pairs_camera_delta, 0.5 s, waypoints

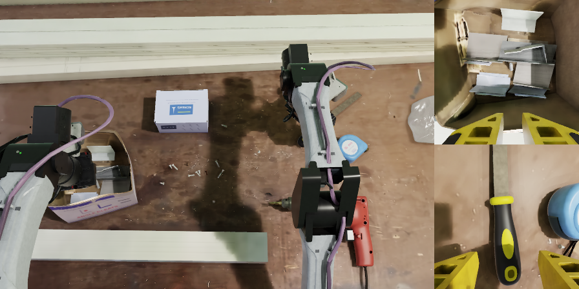R 236 -58 1018, 41 27 87, 62 61 -48, 47. L -287 64 879, -4 15 99, 99 -13 6, 15. Camera 995, 0 -36 -93

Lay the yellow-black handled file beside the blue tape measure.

R: position x=-1 y=-14 z=-21 rotation rx=+3.3 ry=+1.4 rz=-0.3 grip=+1 | L: rotation rx=+0.0 ry=+0.0 rz=+0.1 grip=-1
